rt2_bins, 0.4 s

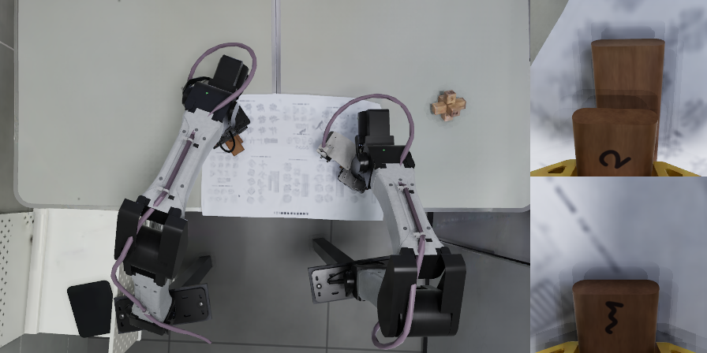R 244 -252 17, 0 1 -100, 73 -68 0, 28. L 371 23 38, -3 1 -100, 42 -91 -2, 28. Camera 217 -45 990, 4 -1 -100, -15 -99 0

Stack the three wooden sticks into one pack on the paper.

0 128 128 128 128 128 128 208 127 128 128 128 128 127 210
